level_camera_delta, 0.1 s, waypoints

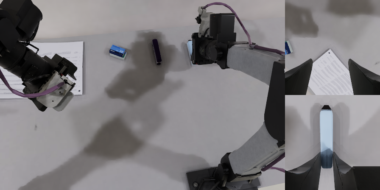R 245 687 453, -11 78 62, 99 2 16, 18. L -145 532 242, 57 81 -14, -57 27 -78, 62. Camera 715, 8 91 40, 100 -8 0

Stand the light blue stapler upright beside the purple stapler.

R498503510497499498482 L500499499500500500501
